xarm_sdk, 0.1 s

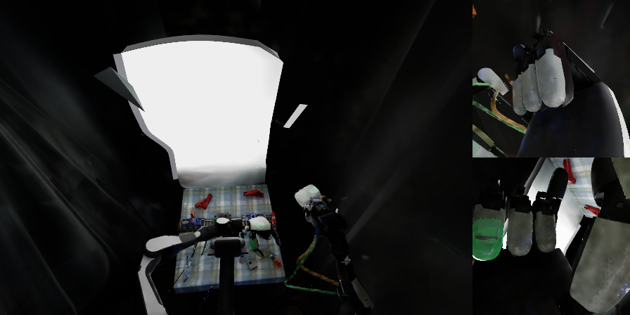R 419 -330 249, -5 34 -94, -99 -17 0, 30, tips 53 106 65, 60 52 70, 27 85 -6, 44 78 -15, 57 75 -29. L 322 -172 106, -83 -51 -23, 51 -86 6, 73, tips 34 -122 75, 39 -24 84, 19 -77 4, 34 -75 -9, 48 -74 -22. Camera -47 -45 1183, 64 0 -77, -3 -100 -3
right.set_servo_cartesian([419.3, -330.3, 248.7, -179.8, 20.3, -80.3])
right.set_gripper_position(271)
right.move_thumb(53.0, 106.2, 65.2)
right.move_index(60.2, 51.8, 70.4)
right.move_middle(27.3, 84.9, -6.0)
right.move_ring(44.1, 78.3, -15.1)
right.move_little(57.3, 75.4, -29.1)
left.set_servo_cartesian([321.5, -171.8, 106.4, 165.2, 76.3, 16.5])
left.set_gripper_position(656)
left.move_thumb(34.1, -122.5, 74.7)
left.move_index(39.1, -24.4, 83.5)
left.move_middle(19.3, -76.6, 3.8)
left.move_ring(34.3, -75.4, -8.6)
left.move_little(48.1, -74.3, -22.3)

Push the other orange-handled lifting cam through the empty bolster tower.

right.set_servo_cartesian([419.2, -330.4, 248.7, -179.8, 20.3, -80.3])
right.set_gripper_position(326)
right.move_thumb(53.1, 105.4, 65.0)
right.move_index(60.2, 52.2, 70.3)
left.set_servo_cartesian([317.5, -177.4, 107.4, 156.5, 69.4, 1.6])
left.set_gripper_position(622)
